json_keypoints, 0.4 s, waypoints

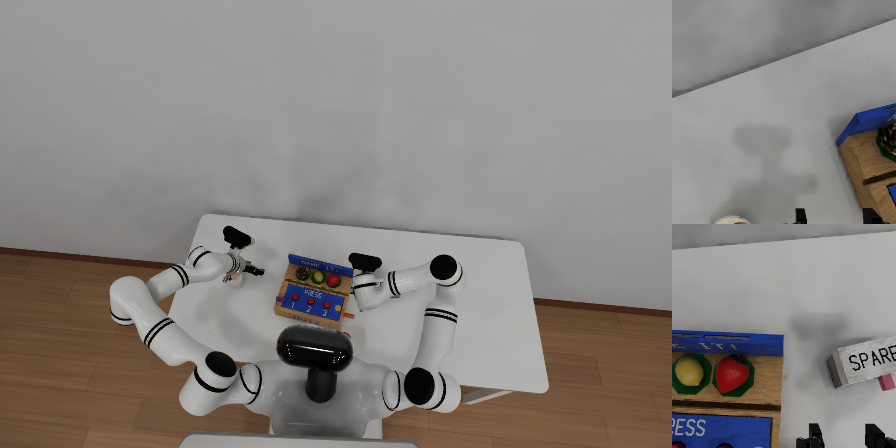R 339 -118 185, 31 -5 -95, -17 -98 0, 41. L 417 266 191, 36 -19 -91, -46 -89 1, 52. Camera -112 -28 1396, 51 1 -86, 4 -100 1
{"right": {"points": [301.8, -111.4, 298.5, 344.6, -87.9, 184.8, 334.1, -147.7, 184.7]}, "left": {"points": [373.3, 289.6, 300.9, 400.2, 234.5, 191.7, 433.2, 298.4, 191.3]}}

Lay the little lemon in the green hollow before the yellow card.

{"right": {"points": [298.1, -128.3, 304.7, 337.4, -105.8, 189.5, 325.2, -165.7, 189.8]}, "left": {"points": [374.1, 289.5, 301.1, 399.8, 234.3, 191.6, 433.5, 297.8, 191.1]}}
